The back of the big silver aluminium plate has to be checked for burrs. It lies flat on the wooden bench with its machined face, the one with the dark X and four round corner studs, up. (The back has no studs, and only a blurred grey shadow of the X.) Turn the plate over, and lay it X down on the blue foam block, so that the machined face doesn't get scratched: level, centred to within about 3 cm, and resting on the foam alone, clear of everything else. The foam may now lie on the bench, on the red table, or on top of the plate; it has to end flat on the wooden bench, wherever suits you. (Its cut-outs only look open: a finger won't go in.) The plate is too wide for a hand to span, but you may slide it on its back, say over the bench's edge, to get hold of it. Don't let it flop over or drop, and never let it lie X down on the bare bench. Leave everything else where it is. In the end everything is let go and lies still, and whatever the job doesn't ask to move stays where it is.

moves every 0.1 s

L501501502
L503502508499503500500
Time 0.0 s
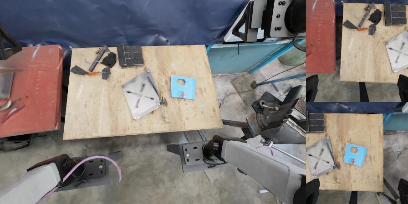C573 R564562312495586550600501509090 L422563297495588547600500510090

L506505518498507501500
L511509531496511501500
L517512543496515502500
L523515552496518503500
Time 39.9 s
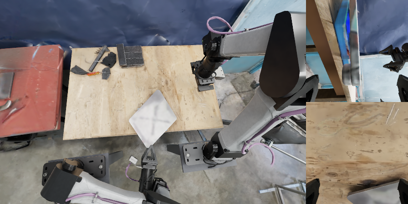C573 R562648318503600499516499401090 L507678245515499599506400498089

L496508487495496494500
L496508488495497494500
L497508489495497494500
L498510489495497493500
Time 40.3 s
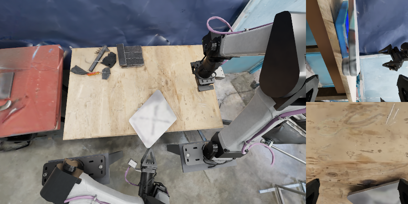C573 R562648318503600499516499401090 L506678242515499599507400498089

L497511490495497493500
L497510493495497493500
L497510496496497494500
L498510498496498494500
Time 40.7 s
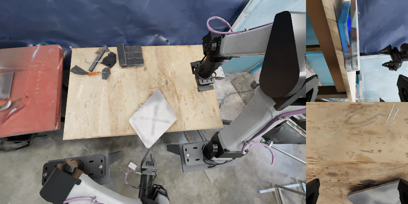C573 R562648318503600499516499401090 L506678240514500599505400499089

L498510498496498495500
L497509499496498495500
L497509499496498495500
L499510499496499494500
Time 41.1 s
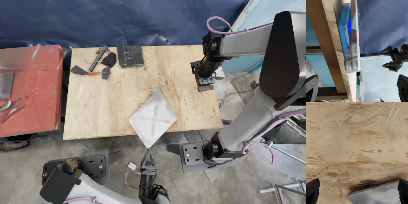C573 R562648318503600499516499401090 L505678240513500599506400499089

L500510498496499493500
L501509499496500493500
L500507499497500495500
L501505500498500496500
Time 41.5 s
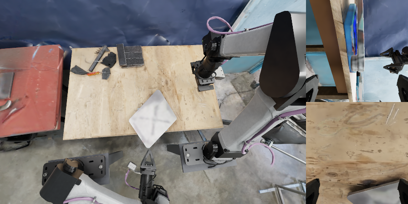C573 R562648318503600499516499401090 L505680240512502599502400502089

L502503499498500497500
hold
hold
hold
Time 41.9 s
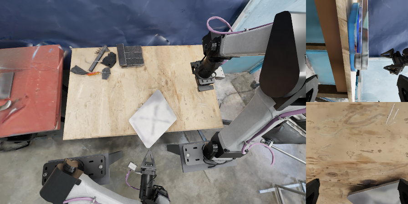C573 R562648318503600499516499401090 L506681239512504599500400504089

hold
hold
hold
hold
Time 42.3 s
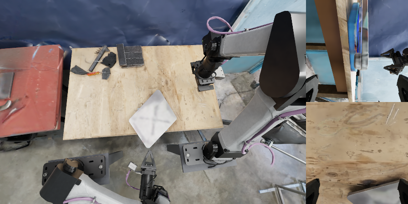C573 R562648318503600499516499401090 L506681239512504599500400504089

hold
hold
hold
hold
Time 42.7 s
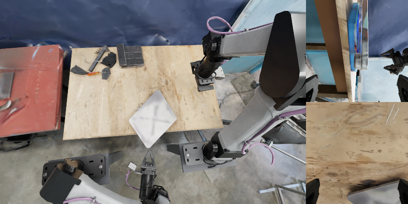C573 R562648318503600499516499401090 L506681239512504599500400504089

hold
hold
hold
hold
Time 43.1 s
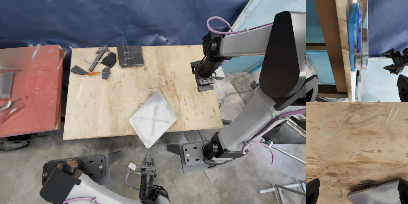C573 R562648318503600499516499401090 L506680239512504599500400504089

done
